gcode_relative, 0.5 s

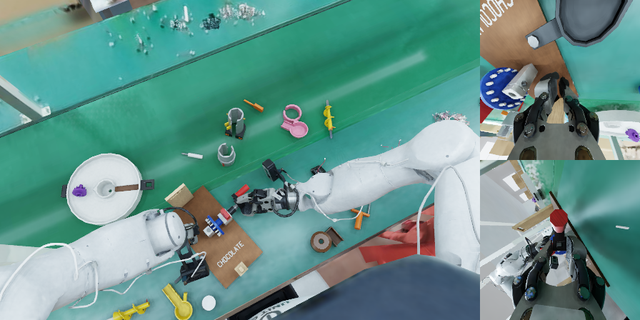R 358 -68 53, 39 84 -37, -49 -15 -86, 26. L 341 112 35, 1 -12 -99, 11 99 -11, 0. Camera 216 4 910, 29 -14 -95, -44 -90 0

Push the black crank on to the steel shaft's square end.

T1 G91 G1 X0.0 Y0.0 Z0.0 A0.0 B0.0 C0.0 S22.3
T2 G91 G1 X-0.7 Y-0.3 Z-9.1
